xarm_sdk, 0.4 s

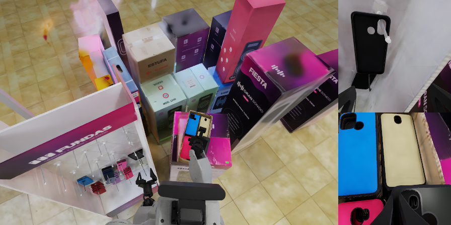R 562 -110 150, 68 -18 -71, -27 -96 -3, 7. L 364 238 -35, 96 25 -13, 28 -88 37, 88. Camera 71 54 1348, 49 3 -87, 6 -100 0
right.set_servo_cartesian([562.2, -110.4, 150.3, -177.9, -44.7, -17.4])
right.set_gripper_position(63)
left.set_servo_cartesian([364.0, 238.2, -35.3, 108.7, -66.8, 87.6])
left.set_gripper_position(834)

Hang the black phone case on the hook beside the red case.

right.set_servo_cartesian([539.3, -92.4, 209.8, -165.5, -45.6, -22.3])
right.set_gripper_position(0)
left.set_servo_cartesian([353.2, 213.1, 8.2, 111.5, -57.4, 72.0])
left.set_gripper_position(850)
